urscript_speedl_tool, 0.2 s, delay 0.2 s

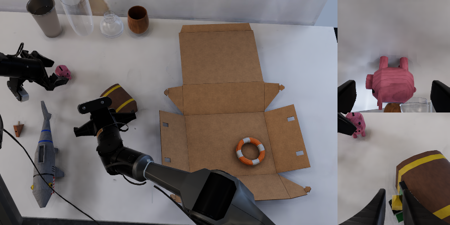R -175 782 386, -28 56 78, 94 1 33, 17. L -340 812 534, 50 77 40, -65 2 76, 80. Camera 857, 2 90 44, 100 -2 0

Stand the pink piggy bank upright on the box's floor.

speedl(in_tool([0.027, 0.087, -0.081, 0.00, 0.00, 0.00]), a=5) # right
rq_move(212) # right
speedl(in_tool([0.002, 0.008, 0.000, 0.00, 0.00, 0.00]), a=5) # left
rq_move(51) # left
